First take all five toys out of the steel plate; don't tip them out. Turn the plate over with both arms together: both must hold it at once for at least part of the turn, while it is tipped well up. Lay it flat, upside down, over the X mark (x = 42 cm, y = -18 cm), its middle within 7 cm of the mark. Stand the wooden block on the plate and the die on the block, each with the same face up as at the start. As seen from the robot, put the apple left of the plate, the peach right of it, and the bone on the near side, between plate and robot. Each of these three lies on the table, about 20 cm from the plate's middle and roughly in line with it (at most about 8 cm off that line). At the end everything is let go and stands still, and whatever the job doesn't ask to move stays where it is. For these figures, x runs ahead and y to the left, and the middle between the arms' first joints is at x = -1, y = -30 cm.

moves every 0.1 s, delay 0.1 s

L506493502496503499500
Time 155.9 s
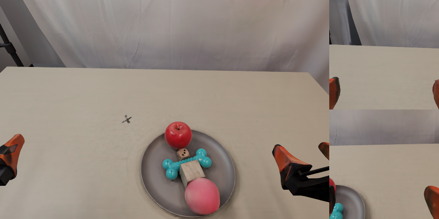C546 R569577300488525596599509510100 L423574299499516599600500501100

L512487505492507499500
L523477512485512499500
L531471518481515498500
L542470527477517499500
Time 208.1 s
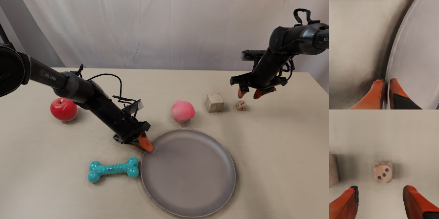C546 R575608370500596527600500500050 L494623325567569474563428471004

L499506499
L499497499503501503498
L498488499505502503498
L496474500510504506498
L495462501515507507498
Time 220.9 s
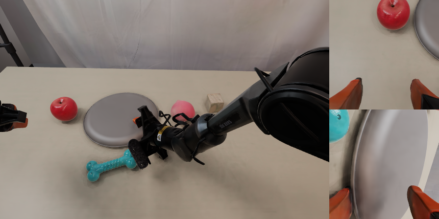C546 R483618341445558560462418543060 L417585319501585553600499499050

R507497489 L501510495496501500500
R507495489 L502510495497501499500
R507494489 L501510495496501500500
R509488486 L502510495496500499500
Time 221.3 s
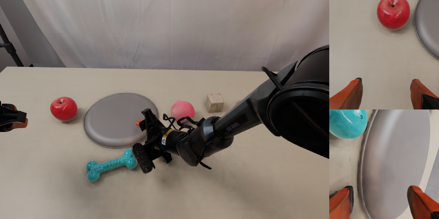C546 R486619338445558560461419543060 L417585319501585553600500499050

R511482483 L502510495496500499500
R512468483 L501510495496500500500
R512457484 L501510495496500499500
R509454487 L501510495496500499500
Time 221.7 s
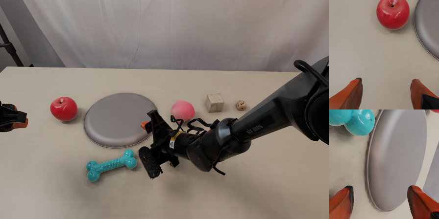C546 R490612333445558560461418543060 L417585319501585553600500499050

R508458489 L501510495496500500500
R505469491 L502509495496500499500
R504477493 L501509495496500499500
R503488495 L501509495496500500500
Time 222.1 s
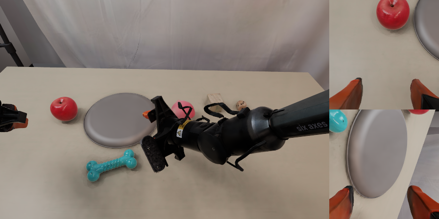C546 R493599330444556561462417542060 L417585319501585553600500499050

R501494497 L502510495496500500500
R500497498 L501510495496500500500
R500497498 L501509495496500500500
R500497499 L501509495497501500500
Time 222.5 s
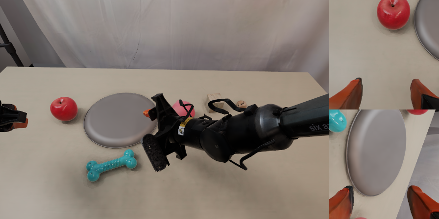C546 R493598329444557560462418543060 L417585319501585553600500499050

R500497499 L501509495497501500500
R500497499 L501509495496501500500
R500497499 L502509495496500499500
R500497499 L502509495496500499500
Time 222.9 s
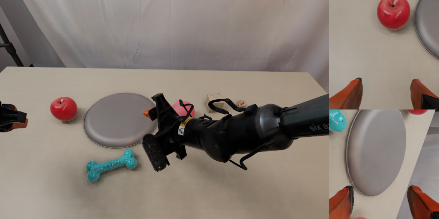C546 R493598329444557560462418543060 L417585319501585553600500499050

R500497499 L502509495496500499500
R500497499 L502509495496500499500
R500498499 L502509495496500499500
R500498499 L502509495496500499500
R500498499 L501509495496500499500
R500498499 L501509495496500499500
R499498499 L502508495497500499500
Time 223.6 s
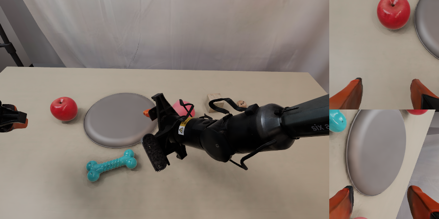C546 R493597329444557560462418543060 L417586319501585552600500499050

L502508495497500499500
L502508495497500499500
L502508495
L502507496
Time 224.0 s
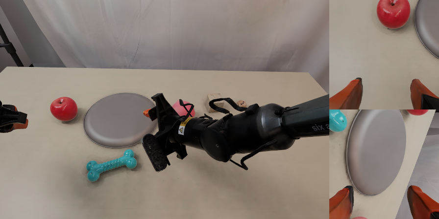C546 R493597329444557560461418542060 L417586318501585552600500499050

L502507496
L501507496
L501507496
L501507496
L502507496
L502507496
L502507496
L501507496
R504500506496504502500 L501507496
R507500511492508504500 L501507496
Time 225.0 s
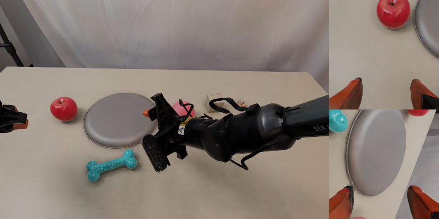C546 R493597329444558560460418542060 L417586318501585552600500499050

R513500520487515508500 L502507496
R516499526484519510500 L502507496
R521500530482523512500 L502507496
R524502531481525512500 L501507496
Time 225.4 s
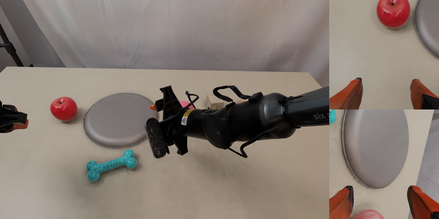C546 R497597335449562560475423558060 L417586318501585552600500499050

R527504530480526512506 L501507496
R528506529480527512506 L501507496
R530506528480528512500 L501507496
R532506527480529513500 L501507496
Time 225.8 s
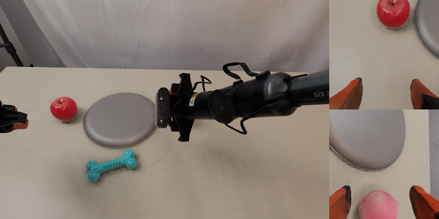C546 R506596344458568560504435576066 L417586318501585552600500499050

R533506526481530513500 L501507496
R534506525482530513500 L502507496
R536506523483530512506 L502507496
R538506522483530511506 L502507496
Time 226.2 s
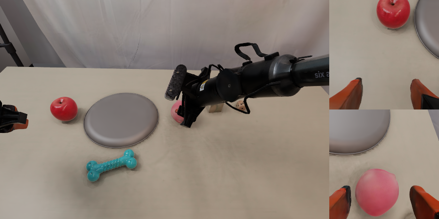C546 R517596353467574559539454580067 L417586318501585552600500499050

R539506521484530512506 L501507496
R540506520485531511500 L501507496
R541507518486531511500 L501507496
R541507516486532511500 L501507496
